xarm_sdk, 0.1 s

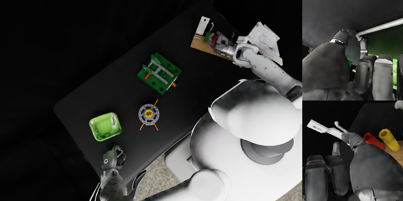R 491 -360 173, 92 -38 -7, -38 -92 0, 14, tips -40 -84 193, -38 -105 193, -22 -78 94, -2 -80 88, 17 -86 79. L 283 432 9, 4 -35 -93, 100 9 1, 20, tips -50 82 189, -49 110 189, -27 82 91, -7 83 86, 12 89 76. Camera 222 258 1208, 16 -11 -98, -59 -81 -1
right.set_servo_cartesian([491.1, -360.5, 173.0, 177.2, -86.0, -19.6])
right.set_gripper_position(130)
right.move_thumb(-40.4, -84.1, 192.9)
right.move_index(-37.9, -105.2, 192.6)
right.move_middle(-22.4, -78.3, 94.1)
right.move_ring(-2.3, -79.9, 88.4)
right.move_little(16.7, -85.5, 78.7)
left.set_servo_cartesian([283.3, 432.5, 8.7, 179.7, 20.8, 95.0])
left.set_gripper_position(175)
left.move_thumb(-49.6, 81.8, 188.9)
left.move_index(-48.6, 109.6, 189.2)
left.move_middle(-27.3, 81.9, 91.0)
left.move_ring(-7.3, 83.3, 86.2)
left.move_little(12.1, 88.7, 76.0)

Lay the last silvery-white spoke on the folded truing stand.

right.set_servo_cartesian([491.2, -360.3, 172.9, 175.5, -86.0, -18.0])
right.set_gripper_position(146)
right.move_thumb(-40.1, -84.9, 192.6)
right.move_index(-37.9, -105.0, 192.5)
left.set_servo_cartesian([283.2, 432.5, 10.7, 179.8, 20.8, 95.1])
left.set_gripper_position(195)
left.move_thumb(-49.5, 81.9, 188.9)
left.move_index(-48.5, 109.1, 189.0)
